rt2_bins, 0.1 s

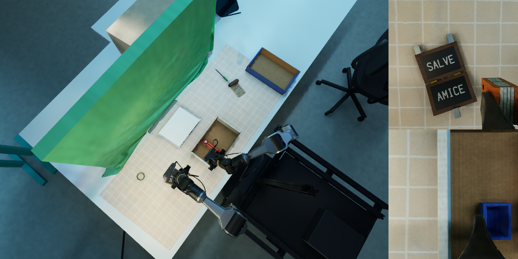R 272 112 66, 40 -1 -92, 4 -100 2, 39. L 364 314 149, 28 0 -96, 3 -100 1, 19. Camera 319 238 1218, 13 -16 -98, -78 -63 0

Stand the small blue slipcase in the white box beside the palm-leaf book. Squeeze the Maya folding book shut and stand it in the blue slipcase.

0 127 128 128 128 128 128 157 128 128 128 128 128 128 255
